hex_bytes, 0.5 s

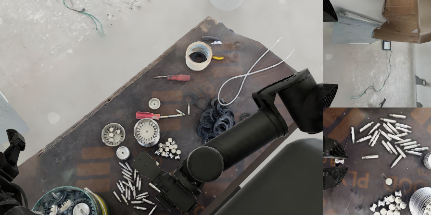R 23 917 23, -5 100 2, 67 2 74, 15. L -450 746 145, -51 57 64, 78 0 62, 105. Camera 995, 0 95 31, 100 0 0

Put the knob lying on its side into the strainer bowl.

BB384371383F8F4699FFF800800800800800800000
